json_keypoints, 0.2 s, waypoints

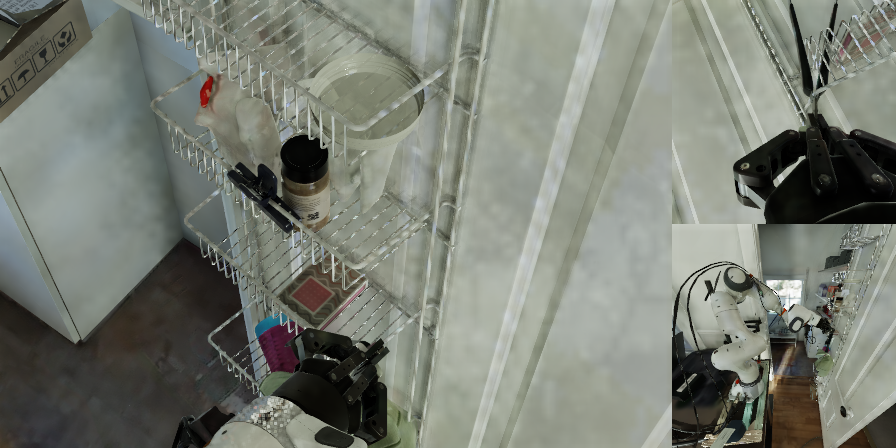R 571 200 331, 88 -7 -46, 29 86 42, 5. Camera 148 3 1227, 50 29 -82, 50 -87 0
{"arm": {"points": [465.4, 208.5, 386.3, 567.7, 188.9, 325.6, 575.0, 210.2, 335.9]}}

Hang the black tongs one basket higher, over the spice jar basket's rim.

{"arm": {"points": [464.6, 207.0, 388.0, 567.5, 189.4, 327.8, 573.4, 206.6, 336.2]}}
